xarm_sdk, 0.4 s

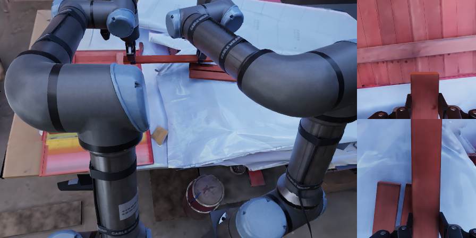R 647 -232 185, 0 -5 -100, 100 -9 1, 35. L 673 35 173, 0 -5 -100, 100 -10 1, 35. Camera -73 47 908, 51 -17 -84, -17 -98 9
right.set_servo_cartesian([647.0, -232.2, 184.7, 179.6, 2.7, 84.6])
right.set_gripper_position(343)
left.set_servo_cartesian([673.1, 35.3, 172.8, 179.6, 2.7, 84.5])
left.set_gripper_position(343)

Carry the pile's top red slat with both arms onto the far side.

right.set_servo_cartesian([660.6, -196.5, 181.8, 179.6, 2.7, 85.2])
right.set_gripper_position(0)
left.set_servo_cartesian([682.6, 70.8, 169.0, 179.6, 2.7, 85.1])
left.set_gripper_position(0)
